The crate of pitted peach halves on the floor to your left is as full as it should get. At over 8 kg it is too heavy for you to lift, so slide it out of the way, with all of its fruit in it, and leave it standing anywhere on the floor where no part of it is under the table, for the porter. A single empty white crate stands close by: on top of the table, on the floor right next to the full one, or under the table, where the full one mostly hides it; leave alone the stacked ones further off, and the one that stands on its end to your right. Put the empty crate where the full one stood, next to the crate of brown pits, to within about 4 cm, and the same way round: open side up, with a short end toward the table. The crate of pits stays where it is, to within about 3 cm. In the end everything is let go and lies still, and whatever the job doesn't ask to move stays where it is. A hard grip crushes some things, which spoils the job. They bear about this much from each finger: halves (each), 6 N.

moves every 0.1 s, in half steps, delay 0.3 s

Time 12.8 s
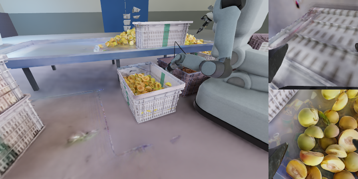C531 R677537608460584537562495578101e761418532 L558629520446574540512554417101e618563401

L432486454498496511500
L431486448496496510500
L428484444496496510500
L426484441496498510500
L421484438495496511500
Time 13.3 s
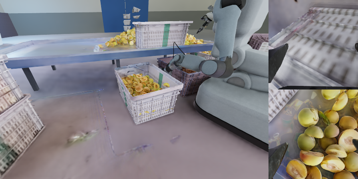C531 R677537608460584537562495578101e761418532 L553628515445573541510554417101e616561397

L417482433494494510500
L500500500500500500500
L500500500
L500500504
hold
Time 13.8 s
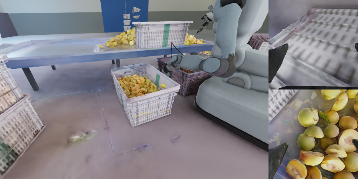C531 R677537608460584537562495578101e761418532 L547627508445573542507554416100e613557391

hold
hold
L496498495
L490496489499496502500
L483494485499494502500
L477494484498494503500
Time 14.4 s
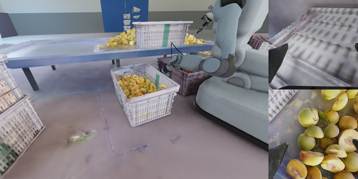C531 R677537608460584537562495578101e761418532 L547627509445572542508554416101e613557392

L471492482497492505500
L466490479497490505500
L461488476498490508500
L457486474496492510500
L453486469496492510500
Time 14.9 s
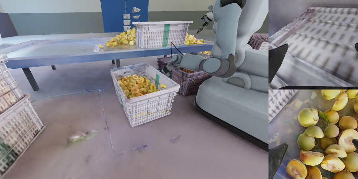C531 R677537608460584537562495578101e761418532 L547627508445573540510554416101e614557391

L448484466496492510500
L443484463496494510500
L441484462496494510500
L441484462496494510500
L452484468498494508500
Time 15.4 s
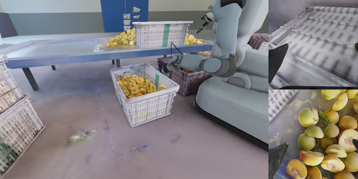C531 R677537608460584537562495578101e761418532 L546627506444573540511554416100e614557391

L453484469498494508500
L453484469498494508500
L450484467496494507500
L445484464496494507500
L443482463496494510500
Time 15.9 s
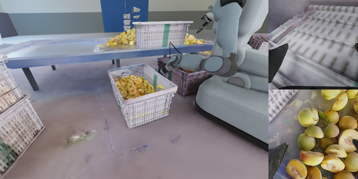C531 R677537608460584537562495578101e761418532 L542626502443572540511554417100e613554388

L450482467496494510500
L451484470496494510500
L451484470498494508500
L450484467498496508500
L446482462498496508500
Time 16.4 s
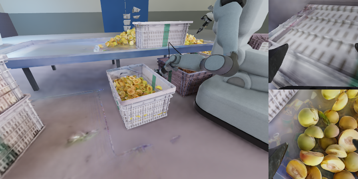C531 R677537608460584537562495578101e761418532 L539625499443573539511553416100e612553386

L444482461496494510500
L450482467496494510500
L451484470498494508500
L451484470498494508500
L448482466498494508500
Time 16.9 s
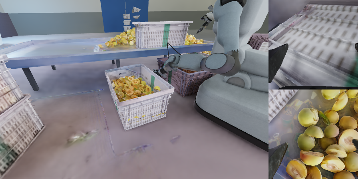C531 R677537608460584537562495578101e761418532 L536624496443572539510553416100e611550383

L446482462498494508500
L444482461496494510500
L452482468496494510500
L453482469498496508500
L453482469498496508500
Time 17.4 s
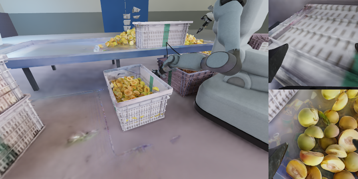C531 R677537608460584537562495578101e761418532 L534624493444572540510554416100e610549382

L449482464498494508500
L446482462498494508500
L443482463495494509500
L449484469495494509500
L451484470498494508500
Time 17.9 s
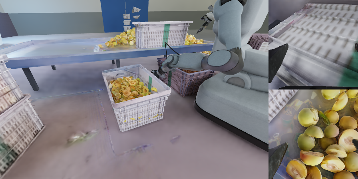C531 R677537608460584537562495578101e761418532 L532623490444572540510554416100e610547380

L450482467498496508500
L449482464498496508500
L444482461496494510500
L444482461496494510500
L450482467498494508500
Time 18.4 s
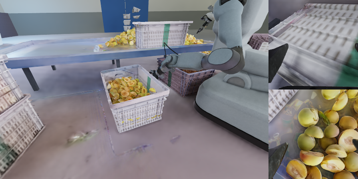C531 R677537608460584537562495578101e761418532 L529622488444572541509554416100e609545378

L453482466498494508500
L453482466498494508500
L451482465496494507500
L448482463496494507500
L446480462496494510500
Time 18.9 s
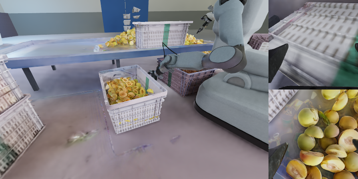C531 R677537608460584537562495578101e761418532 L526621484444572541509554416100e608542376

L451480465496494510500
L451482465498494508500
L450482467498494508500
L448482466498496508500
L448480463498494508500
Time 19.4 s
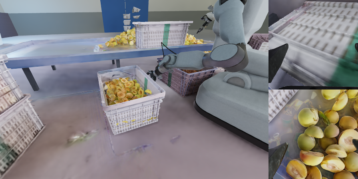C531 R677537608460584537562495578101e761418532 L523620481444572540509554416100e608540374

L447480460496494510500
L451480465496494510500
L451482465498494508500
L451482465498494508500
L449482464496494507500
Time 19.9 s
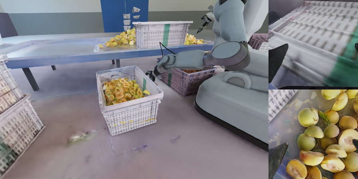C531 R677537608460584537562495578101e761418532 L521619478444572541508554416100e608538373

L446482462496494507500
L444480461496494510500
L451482465496494510500
L453482466498494508500
L452482468498494508500
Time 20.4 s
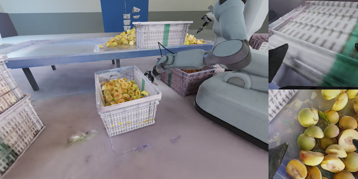C531 R677537608460584537562495578101e761418532 L518618475445572541508554416100e607536371

L448482466498494508500
L446482462498494508500
L437478454496494510500
L443480458495494509500
L444478457495492509500
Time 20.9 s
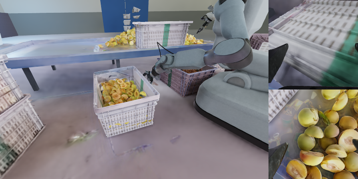C531 R677537608460584537562495578101e761418532 L516618472445572542507554416101e607535370

L450478462498494508500
L453480466498494508500
L453480466498494508500
L450480462498494508500
L451480465498494508500
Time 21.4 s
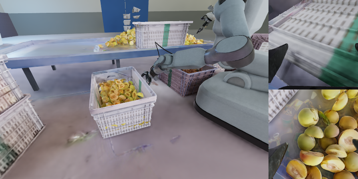C531 R677537608460584537562495578101e761418532 L512617468445572541507554416101e607533369

L451480465496494510500
L454478465498494508500
L452478464498494508500
L449480464498494508500
L446480462498494508500
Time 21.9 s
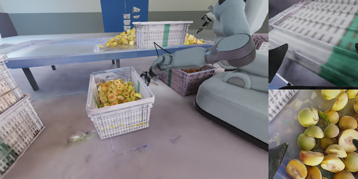C531 R677537608460584537562495578101e761418532 L510616465445572542507554416101e607531368

L453480466498494508500
L453478466498494508500
L454478467498496508500
L453478466498496508500
L449478461498494508500
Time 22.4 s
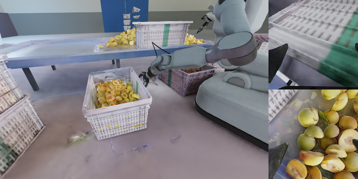C531 R677537608460584537562495578101e761418532 L507615461445572542507554416101e607530367

L447478460496492510500
L453478466496494510500
L456478468498494508500
L454478467498494508500
L451478465498494508500
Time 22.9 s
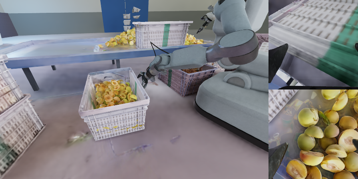C531 R677537608460584537562495578101e761418532 L504614458445572542506554416101e606528366

L448476463498494508500
L449476461498494508500
L454476467498494508500
L455478470498494508500
L455478470498496508500
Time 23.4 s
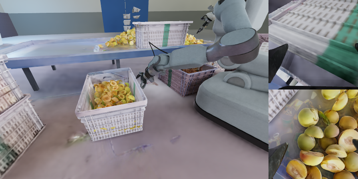C531 R677537608460584537562495578101e761418532 L502613455446572542506553416101e606527366

L453478466499496509500
L449476464499494509500e499502502
L450476462498494508500
L456476468498494508500
L455476470498494508500
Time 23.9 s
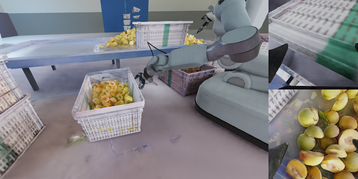C531 R677537608460584537562495578101e761418532 L499612452446572543505554416101e605526365

L455476470498494508500
L453476466499494506500
L452474464500494507500
L452474464499494509500
L456476468498494508500
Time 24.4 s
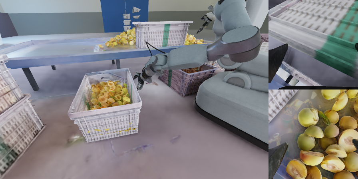C531 R677537608460584537562495578101e761418532 L497611449446573543505553415101e605525365

L458476472498496508500
L458476472498496508500
L457476471498494508500
L455476470498494508500
L455474470499494509500
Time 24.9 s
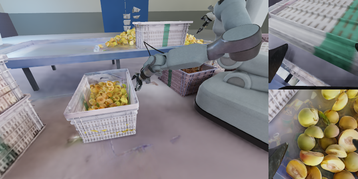C531 R677537608460584537562495578101e761418532 L494610445446572543504553416101e605524364

L458476472499494509500
L462478477499494506500
L467478482499496506500
L468478483499496506500
L468478483499494509500
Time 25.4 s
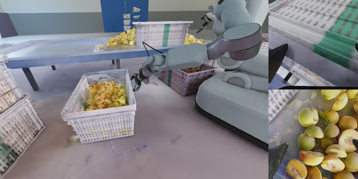C531 R677537608460584537562495578101e761418532 L492610442446572543504553415101e604523364

L500500500500500500500
hold
L498498499
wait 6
L499502506
L499506513501502503500
L500510519
L501510522
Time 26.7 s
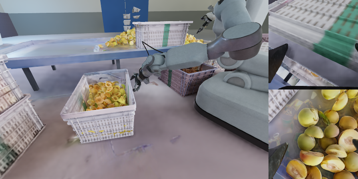C531 R677537608460584537562495578101e761418532 L492609442446573543504553415101e604523364

L503510523500504500500
L505510522
L505512522500504500500
L505512522
L507514523500504500500
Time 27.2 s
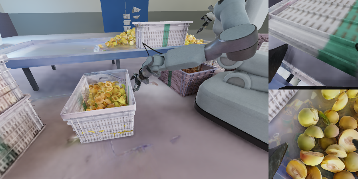C531 R677537608460584537562495578101e761418532 L491611446446572543502553415102e602524365

L508516521
L509516520501504498500
L509516520501504498500
L508516521500504500500
L509518524
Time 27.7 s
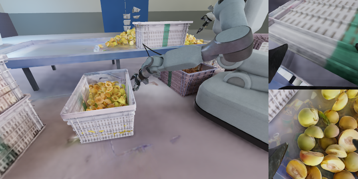C531 R677537608460584537562495578101e761418532 L491613450446571544499553415102e600526367

L510518525500504500500
L510516522
L510516522501504498500
L510516522501506498500
L510518522
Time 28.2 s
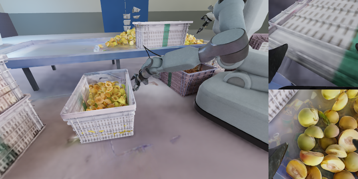C531 R677537608460584537562495578101e761418532 L491616454445571545497552415102e599527369

L510518522500504500500
L509518524
L509516520
L509520512
L507526504
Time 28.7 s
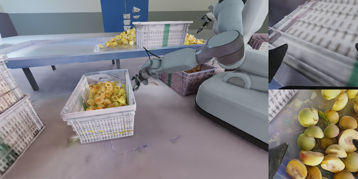C531 R677537608460584537562495578101e761418532 L492618459446570547494552415102e597529370

L509530501
L507530500
L506530501
L506528501
L509528501
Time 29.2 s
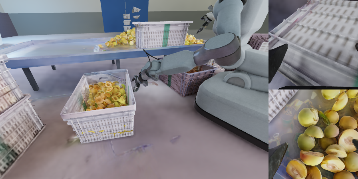C531 R677537608460584537562495578101e761418532 L491622460446570547494552415102e596532372

L509530501
L509530501
L506528501
L506522501
L500514500
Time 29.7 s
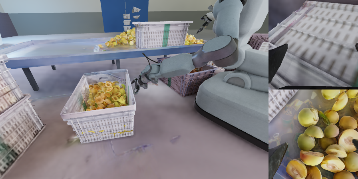C531 R677537608460584537562495578101e761418532 L491627460446570547494552415102e595533374

L494508499
L491504499
L487502499
L482498496
L476492493
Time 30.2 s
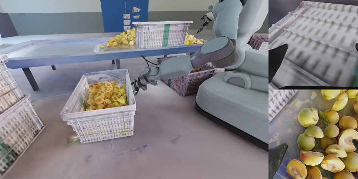C531 R677537608460584537562495578101e761418532 L489630459446570547494553415102e595535375

L472488488
L469484486
L465480481
L457478478499498506500
L451478477499496506500
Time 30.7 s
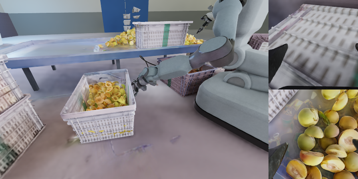C531 R677537608460584537562495578101e761418532 L490631459450571549494553416102e593534376

L446476474498494508500
L444472473498494508500
L449472476498494508500
L450472479499494509500
L449474480499496509500
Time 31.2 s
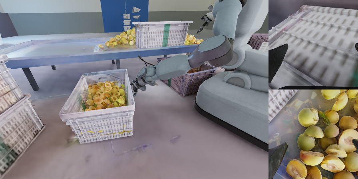C531 R677537608460584537562495578101e761418532 L488631458451572549494554416101e592533376

L447472479500496507500
L446468477498494508500
L448468478498494508500
L452470482499494509500
L456472484499494509500e497502505
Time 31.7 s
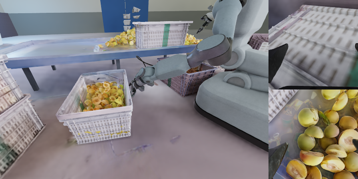C531 R677537608460584537562495578101e761418532 L485630455451572549494554416101e590533376

L459472487499494509500
L461472488500496507500
L462472489500496507500
L500500500500500500500
hold
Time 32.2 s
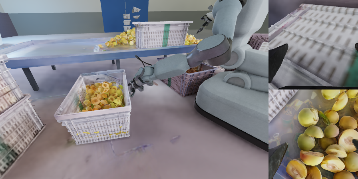C531 R677537608460584537562495578101e761418532 L484630454451572549494553416101e590533376

L498498499
L498498499
L496498500
L496498500
hold
hold
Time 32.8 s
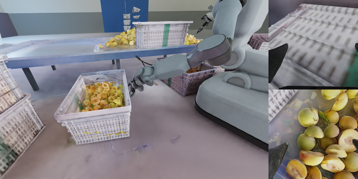C531 R677537608460584537562495578101e760418532 L484629454451572549494553416101e591532376

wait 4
R501494498502496497500 L510486504
R500490496504492493500 L525474506
R499482494506486490500 L543458514
R498478492507482488500 L559456522
R498478492507484488500 L561456523
R500478493507484488500 L555450525
R498478492507484488500 L550444526
R498476492507484488500e470472472 L549438528
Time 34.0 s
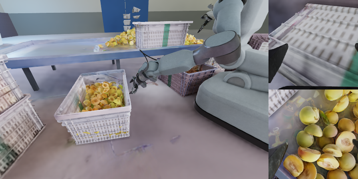C531 R677534607463585537553487584101e758416529 L490620455449572547495552415101e595529371

R499484494504488493500e470476479 L534462521
R499486494505488491500 L527462521
R501486494507486488500 L526452518501500494500
R500480493508484486500 L527434528503500495500
R498486492504490493500 L521458522
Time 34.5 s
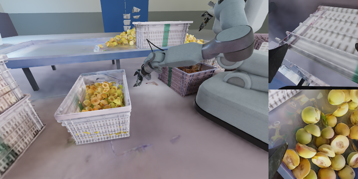C531 R677529605466586537540478589101e754411524 L498607459449571548494553415101e601525366

R498486492504490493494e478484479 L519458523505498491495e509508501
R499484490506484490494e472480473 L518450520507492485495e504512505
R499480490508482486500 L509426531510490487500
R498488492505490491500 L510454525507496493500
R495486492505490491500 L506454525506496494500
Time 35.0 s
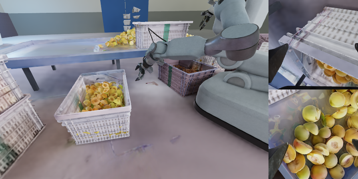C531 R677525604469587538526469592097e749407519 L501593463451574547503555417098e602524365

R497484489505486489500 L509448527507492488500
R495478490507482488500 L504426535510492487500
R498486496505488491500 L504454524507496493500
R496484495505490491495e484490481 L503456523504494493494
R495480492506486490495e482490475 L507448528506492487494
